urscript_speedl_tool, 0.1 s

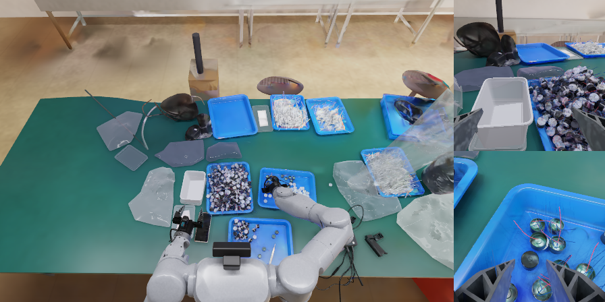R 230 1326 661, -13 71 69, 98 0 19, 28. L -183 1181 457, 17 26 95, 99 -2 -17, 83. Camera 1368, -1 83 56, 100 1 0

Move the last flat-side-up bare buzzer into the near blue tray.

speedl(in_tool([-0.009, 0.002, 0.029, 0.00, 0.00, 0.00]), a=5) # right
rq_move(174) # right
speedl(in_tool([0.000, 0.000, 0.000, 0.00, 0.00, 0.00]), a=5) # left
rq_move(0) # left
